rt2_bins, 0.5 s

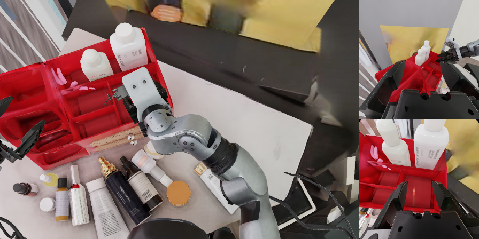R 376 105 215, 68 41 -60, 52 -85 1, 50. L 281 289 315, 85 -53 -8, -53 -85 2, 71. Camera 119 1 952, 26 2 -97, 7 -100 0

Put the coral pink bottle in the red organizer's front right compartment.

0 117 115 144 133 121 136 81 128 128 128 128 128 128 34
